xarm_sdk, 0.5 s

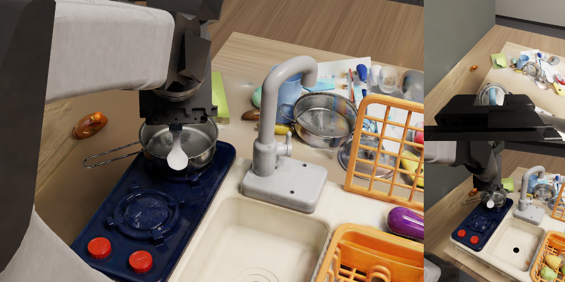R 301 56 85, 66 35 -66, 44 -90 -3, 13. Camera -210 -199 543, 70 29 -65, 38 -93 0
arm.set_servo_cartesian([300.8, 56.4, 85.4, -177.3, -48.7, 24.3])
arm.set_gripper_position(144)

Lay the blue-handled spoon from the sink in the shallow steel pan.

arm.set_servo_cartesian([334.9, 74.8, 103.0, -179.0, -54.2, 23.0])
arm.set_gripper_position(0)
